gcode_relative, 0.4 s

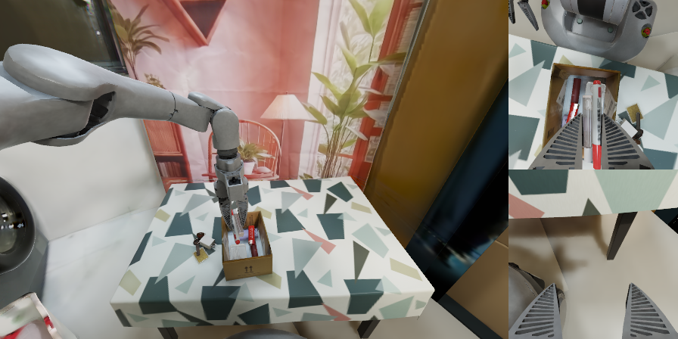R 242 -359 -182, 51 -1 -86, 0 -100 1, 119. L 516 96 153, -11 -4 -99, -28 96 -1, 31. Base. Camera 41 24 661, 85 2 -53, 1 -100 -1

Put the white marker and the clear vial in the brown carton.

T2 G91 G1 X-2.4 Y-11.0 Z-62.9 A0.1 B0.3 C-7.1 S19.4
M100 (base) 0.0 0.0 -0.2
